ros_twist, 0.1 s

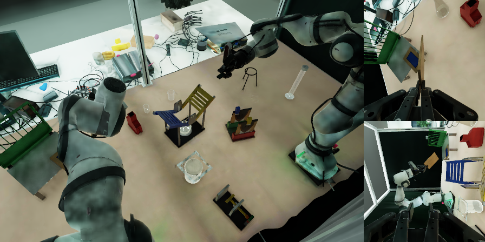R 464 -199 403, -22 98 -2, -1 -3 -100, 35. L 450 444 360, 27 38 -89, -36 -81 -46, 5. Camera -189 381 1154, 52 -29 -80, -49 -87 0

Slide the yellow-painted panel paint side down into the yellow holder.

right_twist: {linear: {x: 0.000, y: 0.000, z: 0.000}, angular: {x: -0.02, y: -0.01, z: -0.04}}
right_gripper: {position: 0.036}
left_twist: {linear: {x: 0.009, y: -0.116, z: 0.075}, angular: {x: -0.43, y: 0.27, z: 0.04}}
left_gripper: {position: 0.000}
